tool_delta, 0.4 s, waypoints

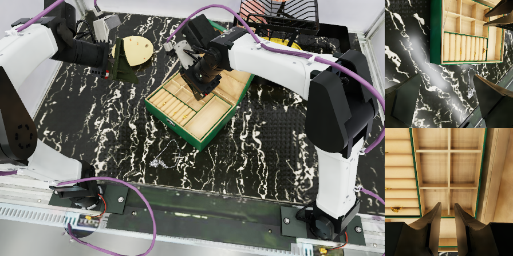R 18 600 442, -34 89 29, 65 0 76, 19. L -182 532 451, 72 63 30, 67 -51 -54, 76. Camera 679, 0 88 48, 100 0 0

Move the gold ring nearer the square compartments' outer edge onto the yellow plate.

R499476453492513546501 L497511512512485503490
